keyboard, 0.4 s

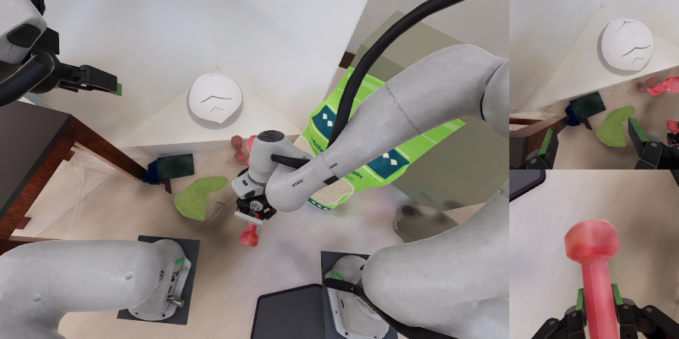R -8 749 104, -13 87 -48, -97 0 26, 35. L -324 335 312, 4 88 48, 100 0 -10, 87. Camera 825, -1 93 37, 100 1 0

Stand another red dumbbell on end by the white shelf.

R> x35
